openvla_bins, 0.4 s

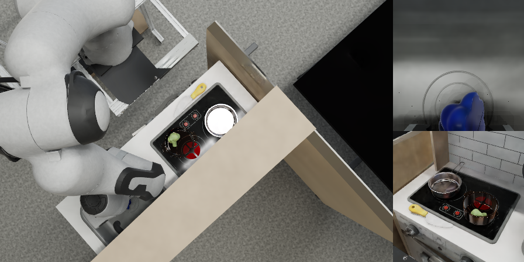R -222 210 1250, 8 16 98, -75 66 -5, 39. Camera 1217, -1 -4 -100

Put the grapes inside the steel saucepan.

128 126 126 128 128 128 131
